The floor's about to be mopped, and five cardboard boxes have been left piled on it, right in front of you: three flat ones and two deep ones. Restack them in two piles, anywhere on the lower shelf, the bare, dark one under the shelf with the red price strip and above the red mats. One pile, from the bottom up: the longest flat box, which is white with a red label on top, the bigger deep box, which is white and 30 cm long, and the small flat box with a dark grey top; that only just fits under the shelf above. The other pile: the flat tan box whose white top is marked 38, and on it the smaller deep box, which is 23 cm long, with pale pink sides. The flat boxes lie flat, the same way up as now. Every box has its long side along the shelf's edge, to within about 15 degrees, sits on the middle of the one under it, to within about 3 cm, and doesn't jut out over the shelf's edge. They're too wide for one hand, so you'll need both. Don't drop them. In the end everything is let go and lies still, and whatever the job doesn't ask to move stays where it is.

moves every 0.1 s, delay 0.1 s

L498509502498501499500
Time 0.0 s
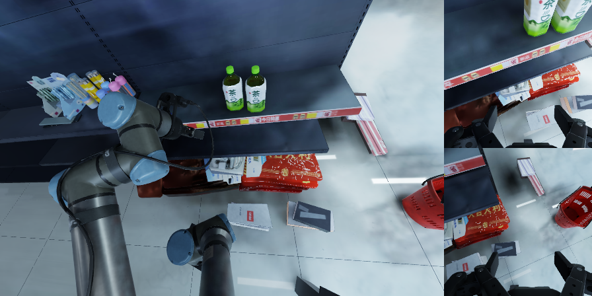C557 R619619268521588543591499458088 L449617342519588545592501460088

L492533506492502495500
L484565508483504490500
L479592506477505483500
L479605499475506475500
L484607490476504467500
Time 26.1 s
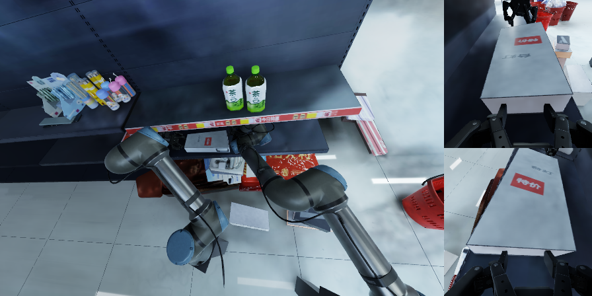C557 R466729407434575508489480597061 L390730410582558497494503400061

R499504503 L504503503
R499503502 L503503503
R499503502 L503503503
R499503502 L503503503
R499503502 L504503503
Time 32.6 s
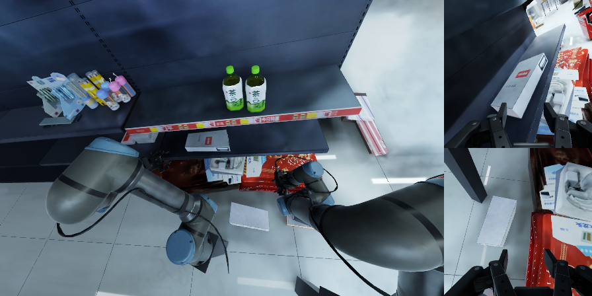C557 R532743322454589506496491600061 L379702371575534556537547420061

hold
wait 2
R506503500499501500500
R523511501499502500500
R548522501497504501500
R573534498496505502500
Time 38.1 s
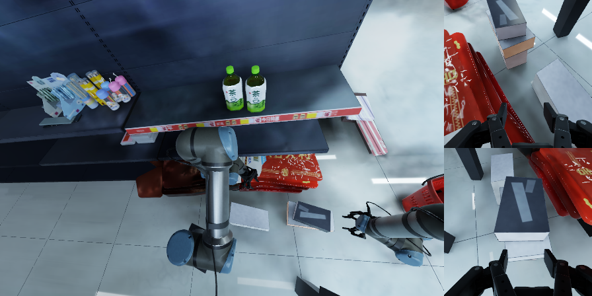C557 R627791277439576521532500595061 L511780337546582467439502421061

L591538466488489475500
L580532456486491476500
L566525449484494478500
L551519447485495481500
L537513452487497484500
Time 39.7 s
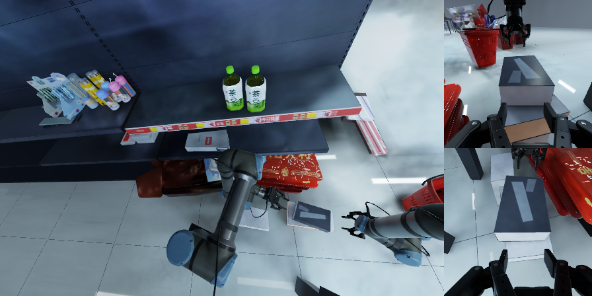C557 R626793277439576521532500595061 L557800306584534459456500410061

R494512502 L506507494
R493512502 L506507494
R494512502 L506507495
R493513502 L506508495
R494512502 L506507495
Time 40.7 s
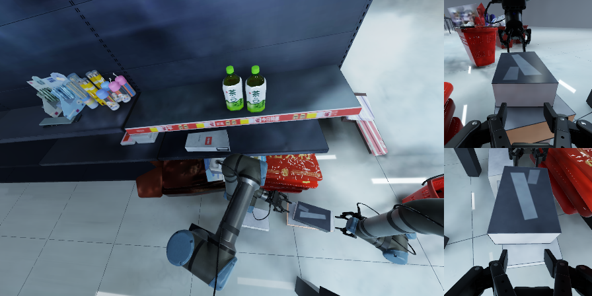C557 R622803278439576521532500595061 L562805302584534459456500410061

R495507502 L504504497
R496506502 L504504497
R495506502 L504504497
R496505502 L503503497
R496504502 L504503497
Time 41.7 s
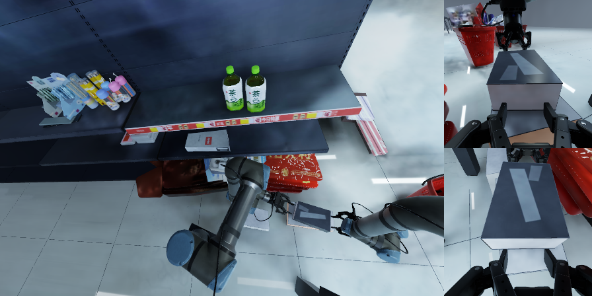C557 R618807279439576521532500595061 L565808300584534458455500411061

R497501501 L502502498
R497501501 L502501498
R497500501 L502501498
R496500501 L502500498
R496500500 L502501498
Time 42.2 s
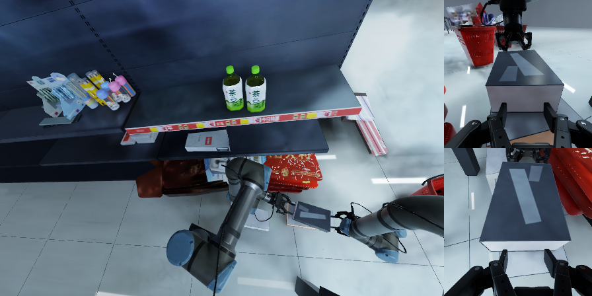C557 R617808280439576521532500595061 L566808299584534458455500411061

R497500501 L502501498
R497500501 L503501498
R497500501 L502500499
R496500501 L502500499
R496500501 L502500498
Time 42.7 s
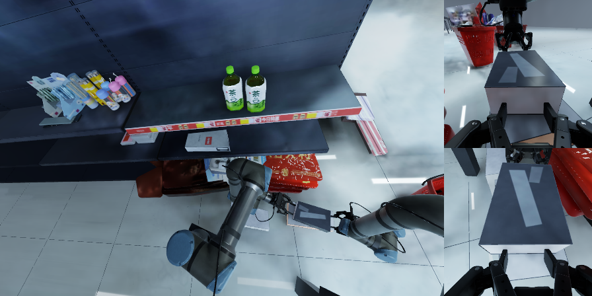C557 R616808280439576521532500595061 L567808299584534458455500411061

R496500501 L503500498
R498500500 L501501498
hold
hold
hold
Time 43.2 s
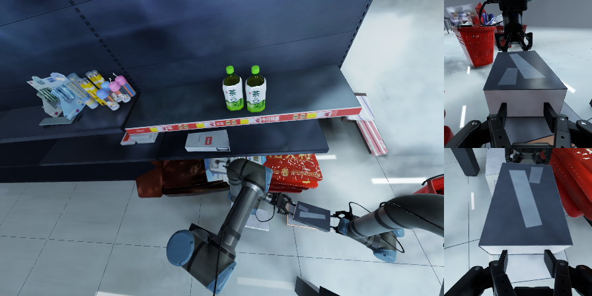C557 R615808280439576521532500595061 L568808298584534458455500411061

R499500500 L500500499
R498500500 L501500499
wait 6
R499500501
R498500501 L501500499
R498499501
R498499500 L502500499
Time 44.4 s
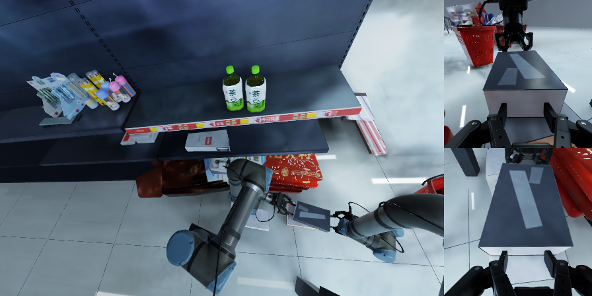C557 R614808281439576521532500595061 L568808298584534458455500411061

R498493501 L501493499
R497487501 L500487500
R492476503500500499500 L493475501501500501500
R487469505 L488469503502499502500
R474463508499498498500 L474463504502498504500
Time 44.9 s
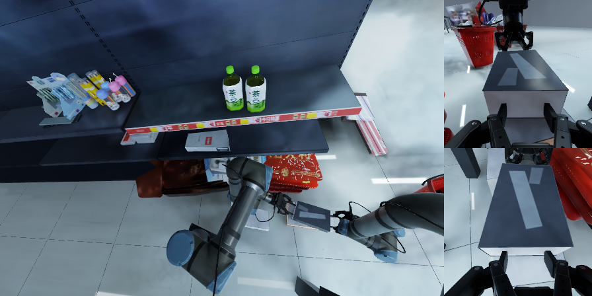C557 R613803280440577521532500595061 L567803298584535458455500410061

R465462511499497498500 L465462506503498505500
R456462512499496498500 L456461507503497505500
R454462513500497498500 L454461507503497504500
R453461511500497499500 L453461505501497501500
R453460509 L454460504
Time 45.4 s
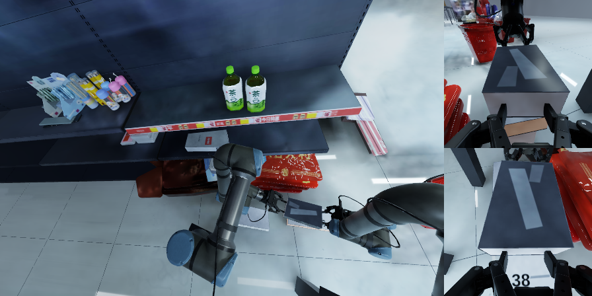C557 R595786284441579517528501596061 L549786300582543463459500409061

R455460506501498501500 L456461501499498497500
R456461504 L458461500498498496500
R463466502 L464467497498498495500
R468471500501499501500 L470471497499499496500
R477480500 L479481496499500497500
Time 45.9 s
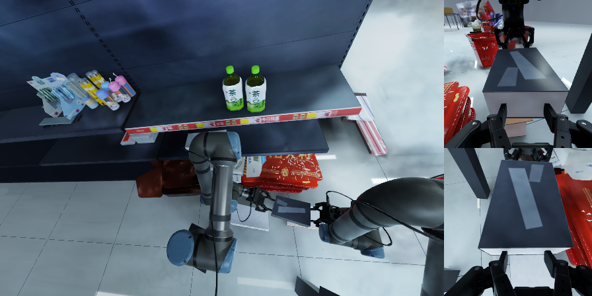C557 R576770286441579516526501596061 L529770300585538465462500408061

R483485500 L485485498
R491492501 L493493499
R496495502 L498496499
R499497503
R499498502
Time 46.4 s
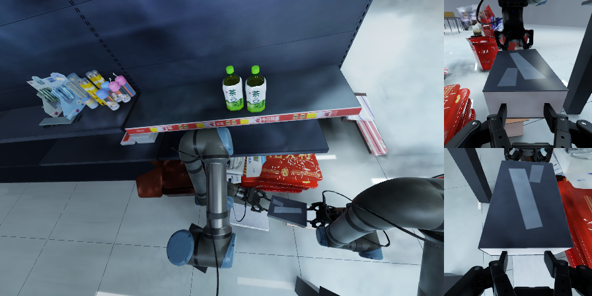C557 R571765285440579515526501597061 L524766299586537464462500408061

R499498502
R499498502
R499498502
R499498502
R496499502 L498501499
R493500503 L495503499500499499500
R490504503501499501500 L492506499
R489506503 L491507499
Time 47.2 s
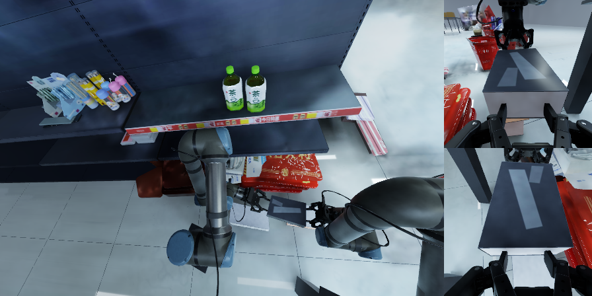C557 R570766285440579516526500597061 L523766299586536465462500407061

R488508502 L490509499
R487508503 L490510500
R487509503501499500500 L490510499500499499500
R487509504 L489509499
R487509503 L489509499
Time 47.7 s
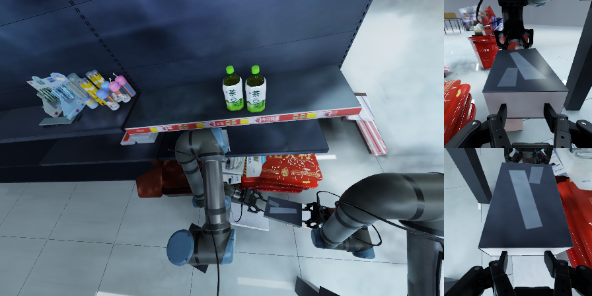C557 R565770286440578515525500597061 L518771299587536466463501407061

R487509503500499501500 L489509499
R488509503 L490510499
R487509503 L489510499499499500500
R487509503 L489510499
R487508504501499500500 L489509499
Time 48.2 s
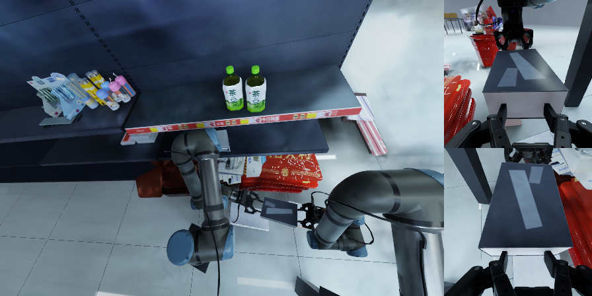C557 R560775286439578514524501597061 L513775299587536466464500407061

R487508504 L489509499
R487508503501498501500 L489509499500499499500
R487509503 L489510499
R487509503 L490510499
R487509503 L489509499
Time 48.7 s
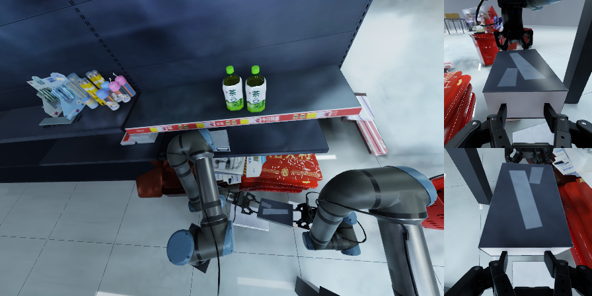C557 R555779287439578514522500598061 L507780299588535467465501406061

R487509503 L489509499499499500500
R487508503 L489509499
R487509503 L490510499
R487508504501499500500 L490509499
R487509504 L489509499500499499500
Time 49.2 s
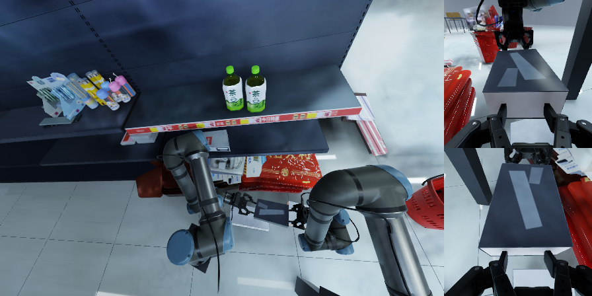C557 R550784287439578514522500598061 L502785299588536468465500406061

R487508504 L489509498
R487509503501499501500 L489509498
R487508503 L490509498
R486508503 L489508498499499500500
R486508503501499501500 L489509498
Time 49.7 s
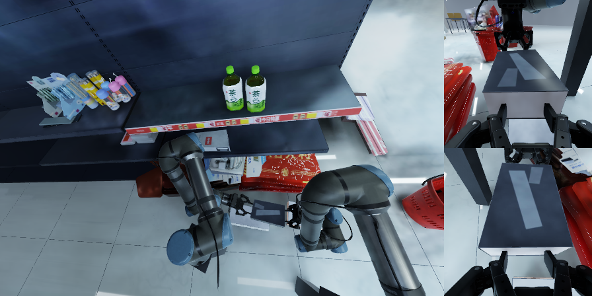C557 R544789288438578513521500598061 L497789299588535469466501406061

R487509504 L489509499
R487508504 L490509499
R486508503 L490508499
R486508503500499500500 L490508498499499499500
R486508503 L490509498
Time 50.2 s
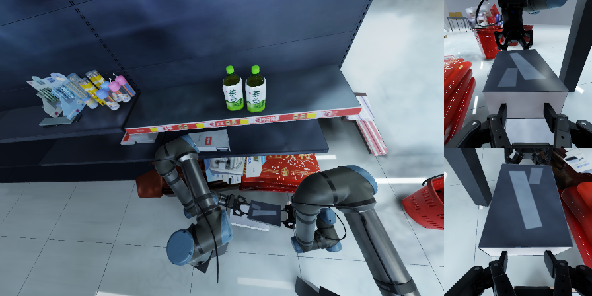C557 R539793288438577513520500598061 L491794300588536470467501406061

R487508504 L489509498
R486509503501499501500 L490508498
R486508504 L490508498500499499500
R486508503 L490508498
R486508503501499501500 L490509498
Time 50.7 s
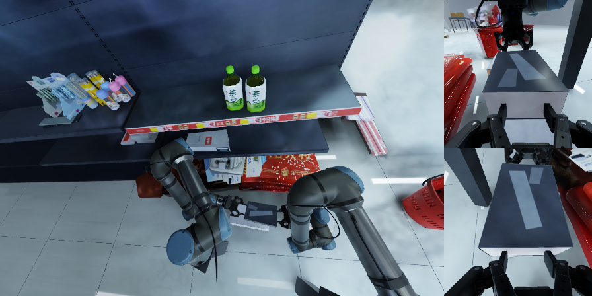C557 R534798289438577512519500598061 L486798300589535471468501405061

R486508503 L490508498
R487508504 L490508498499499500500
R486508504 L490508498
R486508504501499500500 L490508498
R486508503 L490508498
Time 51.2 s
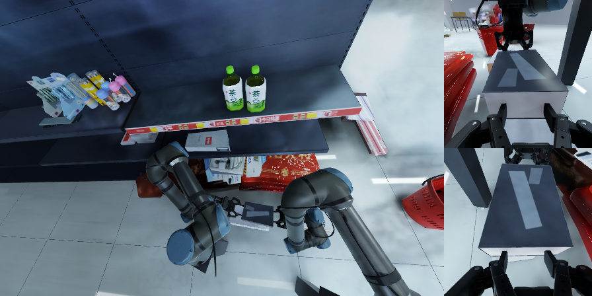C557 R528802289437577511518500598061 L480803300589535472469501405061

R486507504501498501500 L490508498499499499500
R486508504 L490509498
R486508504 L490509498
R486509502 L490508498
R487508503 L491508498499499499500
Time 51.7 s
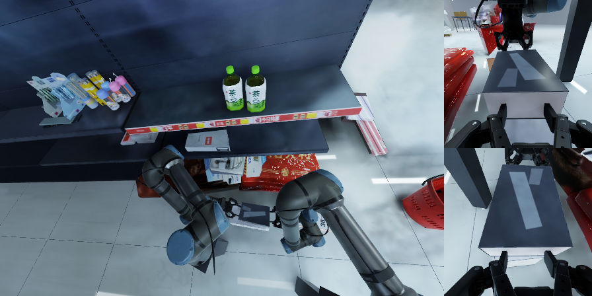C557 R523807290437577511516500599061 L475807300589535472470501405061

R487508503 L491508498
R487508504501499500500 L491509498
R487508503 L491508498
R491505503 L495505498
R492505503 L496504498500499499500
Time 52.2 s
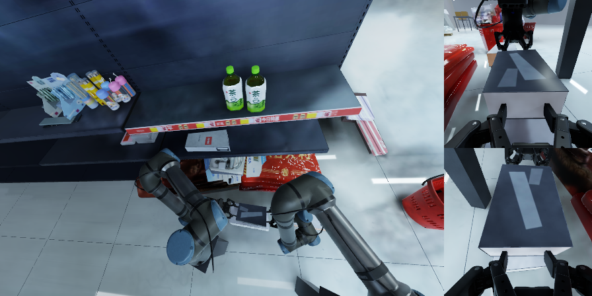C557 R518811290437577510516500599061 L470812300590535473471501404061

R491505503 L496505498
R490506503 L495505498
R491504503501499501500 L496505498
R493504503 L497504498
R493504503 L498505498
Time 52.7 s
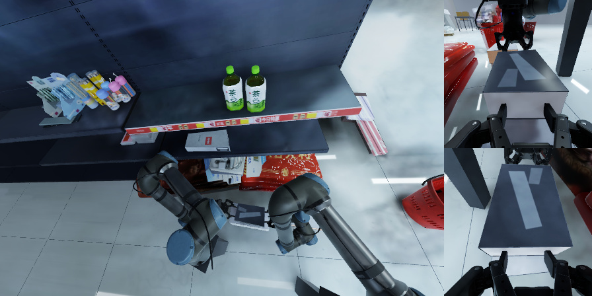C557 R515814291437577510515500599061 L467815300590535474472501404061

R493504502 L498504498
R494504503 L498504498
R494503503 L499503498
R495503503 L500503498
R495503502 L500502498
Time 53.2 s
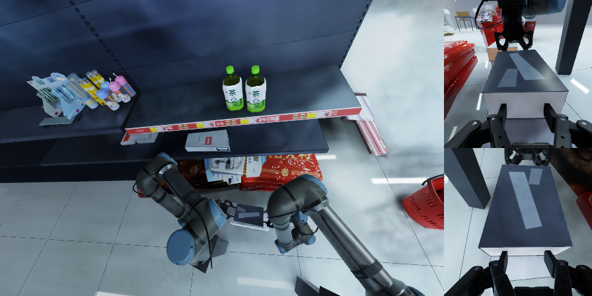C557 R513816291437577510515500599061 L465817300590535474472501404061

R496502502 L501502498
R496501503 L501501498
R496501503 L501501498
R496501503 L501501498
R497501502 L502501498
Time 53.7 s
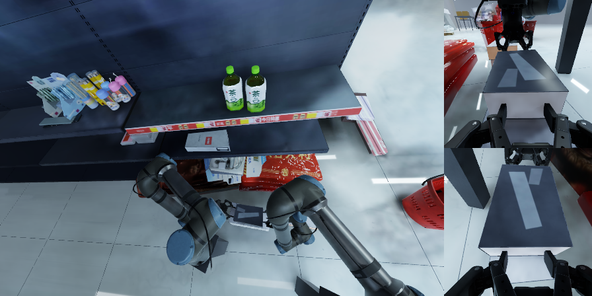C557 R513818291437577510515500599061 L464819300590535474472501404061

R497501503 L502501498
R497501503 L502501498
R497501503 L502501497
R497501502 L502501497
R497501502 L502501497
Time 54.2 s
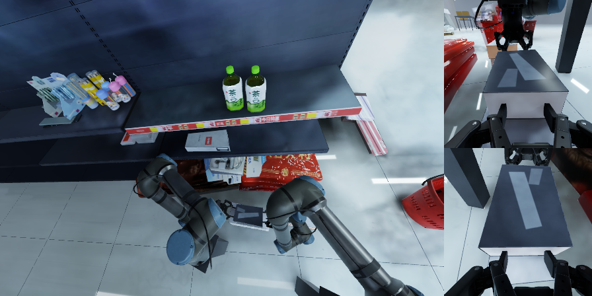C557 R512819291437577510515500599061 L464820300590535474472501404061

R497501502 L502501498
R497501503 L502501498
R497501503 L502501498
R497500503 L502501498
R497499503 L502500498
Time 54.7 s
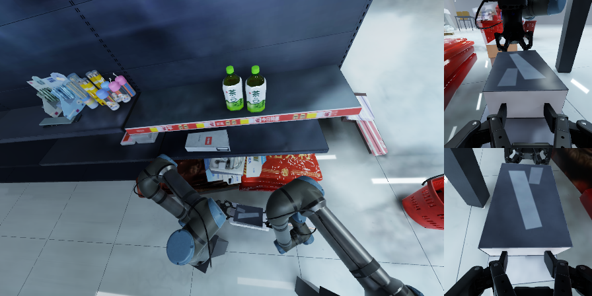C557 R512821291437577510515500599061 L464821300590535474472501404061

R497498503 L502499498
R497498503 L502499498
R497498503 L502499498
R497498503 L502499498
R497498503 L502499498
R497498503 L502499498
R497498503 L502499498
R501498502 L498499499
R505498502 L494499500
R515491501 L487491504500499501500
R523485499 L481483509
R532476499499499500500 L487468516502499510500
R535472501498499501500 L497459520504499517500
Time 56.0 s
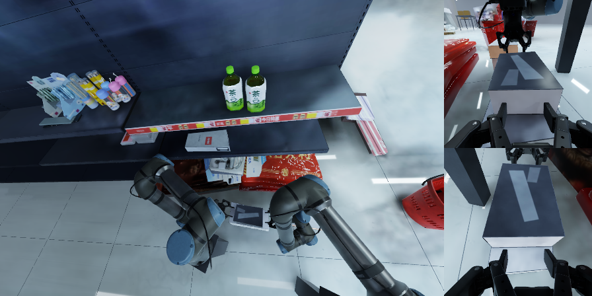C557 R518817290437577510515500599061 L460817301590536475473501404061

R538469502 L505452524505499522500
R538469502498499501500 L504452524505498521500
R538470501 L504453524505499521500
R538469502498499501500 L504452524505499521500
R536472501 L504455523505499520500
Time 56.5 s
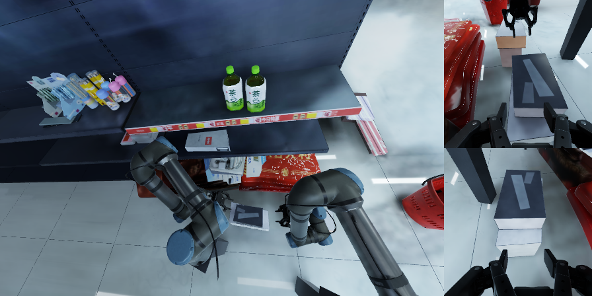C557 R535804290436576506513503599061 L461796311573565480474499403061

R534473502498499501500 L503458521504499518500
R524481502 L502471514503499513500
R516486502 L501480510502499509500
R506494501 L501491504501499504500
R503496502 L500496503
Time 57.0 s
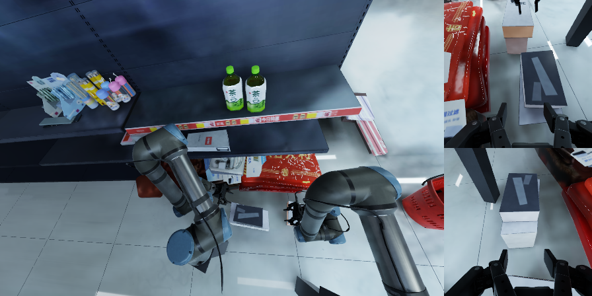C557 R547795289435576503511506599061 L462782318557580485476499403061

R500499502
R501499502
R501499502
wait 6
R506501502501500500500
R524502507504502499500
